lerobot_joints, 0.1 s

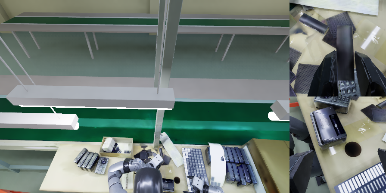R joints 50 -59 -35 -18 42 -10 71, 122 -224 100, 34 75 -57, 91 -42 -1, 79. L joints -64 33 -54 -27 -105 54 61, 241 -64 77, 46 -55 -70, -78 -63 -1, 21. Camera -96 22 1073, 69 2 -72, 3 -100 0
{"right_j1.pos": 49.8, "right_j2.pos": -59.4, "right_j3.pos": -34.5, "right_j4.pos": -18.1, "right_j5.pos": 41.5, "right_j6.pos": -10.0, "right_j7.pos": 71.1, "right_grip.pos": 99, "left_j1.pos": -63.6, "left_j2.pos": 33.4, "left_j3.pos": -54.3, "left_j4.pos": -26.6, "left_j5.pos": -105.0, "left_j6.pos": 53.5, "left_j7.pos": 61.3, "left_grip.pos": 26}

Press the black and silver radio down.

{"right_j1.pos": 49.8, "right_j2.pos": -59.4, "right_j3.pos": -34.5, "right_j4.pos": -18.1, "right_j5.pos": 41.5, "right_j6.pos": -10.0, "right_j7.pos": 71.1, "right_grip.pos": 100, "left_j1.pos": -64.4, "left_j2.pos": 36.7, "left_j3.pos": -53.5, "left_j4.pos": -30.4, "left_j5.pos": -101.4, "left_j6.pos": 59.0, "left_j7.pos": 49.0, "left_grip.pos": 20}
